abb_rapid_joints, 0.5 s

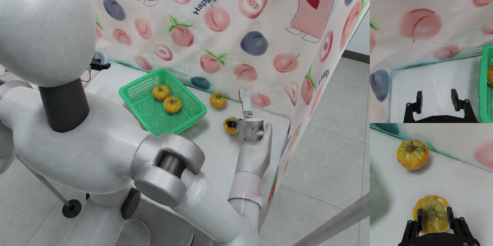R joints 3 37 -9 -94 20 43 26, 495 -265 68, 62 35 -70, 48 -88 -1, 41. L joints 13 29 -17 -116 -25 48 -15, 469 353 186, 84 -12 -52, -14 -99 0, 51. Camera -207 -351 960, 54 25 -80, 41 -91 0
T_ROB_R: MoveAbsJ [2.6,36.7,-8.5,-94.4,19.6,42.5,26.3], vmax, fine, tool0;
T_ROB_R: g_MoveTo 41.1;
T_ROB_L: MoveAbsJ [12.6,28.9,-16.7,-115.6,-25.3,48.3,-14.7], vmax, fine, tool0;
T_ROB_L: g_MoveTo 50.6;

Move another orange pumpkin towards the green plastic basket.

T_ROB_R: MoveAbsJ [2.8,36.6,-8.6,-94.3,19.6,42.2,26.3], vmax, fine, tool0;
T_ROB_R: g_MoveTo 0.0;
